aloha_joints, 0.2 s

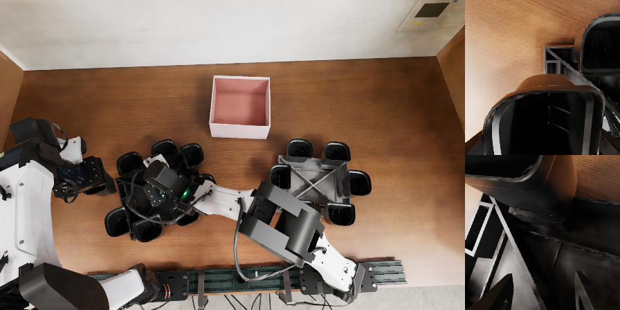R joints 60 132 85 3 -5 29, 279 263 38, 28 65 -71, 61 -69 -39, 42. L joints 27 86 70 -65 1 6, 261 377 164, 15 6 -99, 35 -94 0, 61. Camera 66 22 794, 37 -1 -93, -4 -100 -1
[0.467, 1.498, 1.218, -1.131, 0.014, 0.108, 0.64, 1.048, 2.311, 1.488, 0.050, -0.086, 0.509, 0.44]

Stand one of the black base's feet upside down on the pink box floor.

[0.499, 1.524, 1.474, -1.344, 0.125, 0.041, 0.58, 1.046, 2.263, 1.493, 0.052, -0.082, 0.513, 0.44]
